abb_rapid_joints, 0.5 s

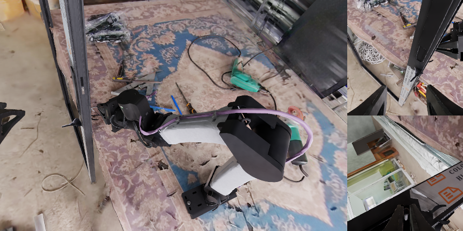R joints 37 96 42 29 1 110, 369 21 149, 74 53 -42, -52 5 -85, 6. L joints 12 68 67 -49 42 38, 310 198 297, 60 -56 -57, -68 -74 2, 38. Camera 22 23 675, 40 -36 -84, -38 -90 20
T_ROB_R: MoveAbsJ [36.7,95.7,41.6,29.1,0.7,110.3], vmax, fine, tool0;
T_ROB_R: g_MoveTo 5.8;
T_ROB_L: MoveAbsJ [11.6,67.8,66.6,-49.2,42.1,37.9], vmax, fine, tool0;
T_ROB_L: g_MoveTo 38.3;

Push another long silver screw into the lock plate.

T_ROB_R: MoveAbsJ [36.8,96.4,41.8,30.0,0.2,110.3], vmax, fine, tool0;
T_ROB_R: g_MoveTo 0.0;
T_ROB_L: g_MoveTo 38.0;
